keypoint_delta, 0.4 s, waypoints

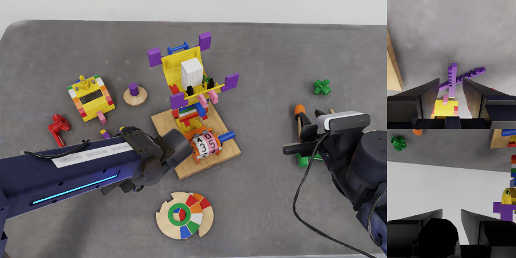R 237 463 306, -14 33 93, -98 4 -17, 28. L -128 650 274, -32 86 39, -77 0 -64, 33. Camera 700, 2 86 51, 100 -2 0

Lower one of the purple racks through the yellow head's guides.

R556476436541563463530555481 L499500500503500503496501497
